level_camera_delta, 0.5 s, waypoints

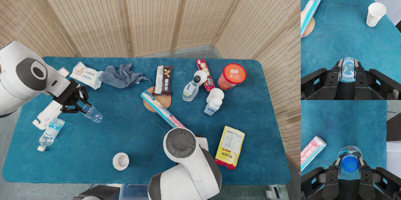R 122 704 41, 16 99 0, -3 0 -100, 32. L -272 661 216, 42 87 -25, -51 -1 -86, 19. Camera 849, 1 93 36, 100 -1 0

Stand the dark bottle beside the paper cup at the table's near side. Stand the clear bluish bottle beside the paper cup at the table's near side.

R503470500500500498468 L500472502500501499481
